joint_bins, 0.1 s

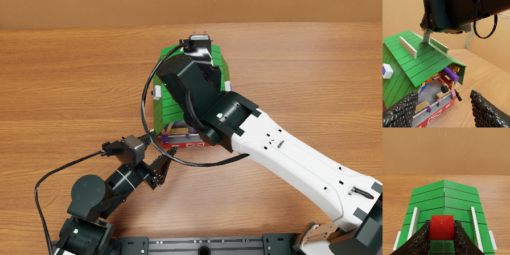R joints 47 99 86 -26 37 27, 405 22 281, 86 3 -51, 3 -100 -1, 22. L joints -21 33 11 16 22 -12, 236 96 238, 74 -67 -8, -64 -73 24, 59. Camera 67 33 789, 35 0 -94, -2 -100 0

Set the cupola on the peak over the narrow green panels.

128 128 126 130 128 128 22 128 128 128 128 128 128 155
